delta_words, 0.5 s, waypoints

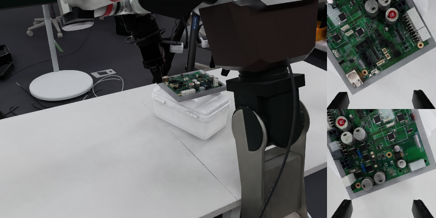R 204 495 1103, -26 96 -5, -12 2 99, 77. L -16 496 1050, 28 96 -2, -2 -2 -100, 77. Camera 691, 0 52 86, 100 0 0

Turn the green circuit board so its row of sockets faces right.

R right 10 down 5 near 49 cw 23 open 1 L left 6 down 4 away 49 cw 23 open 1
